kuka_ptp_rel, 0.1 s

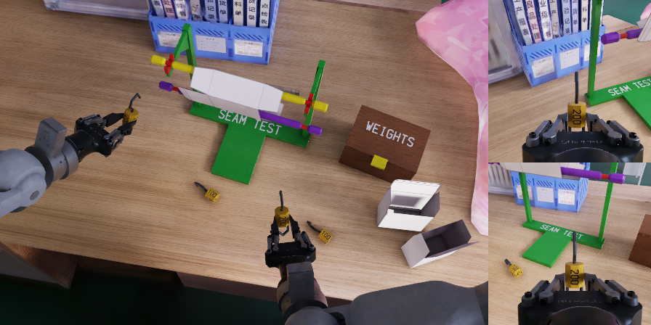R joints 18 60 -97 133 94 18 78, 415 -13 123, 80 26 -55, 32 -95 2, 27. L joints -77 -13 149 -106 -89 -2 1, 556 346 137, 76 -33 -55, -42 -91 -3, 27. Camera 92 -6 1163, 38 8 -92, 21 -98 0

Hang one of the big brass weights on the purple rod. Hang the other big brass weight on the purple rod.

R: PTP_REL {A1 -0.68, A2 0.80, A3 -0.47, A4 -0.67, A5 -2.74, A6 1.13, A7 1.99}
R: GRIP(0.0)
L: PTP_REL {A1 0.82, A2 1.20, A3 -0.36, A4 -1.17, A5 1.04, A6 -1.99, A7 -1.95}
L: GRIP(0.0)
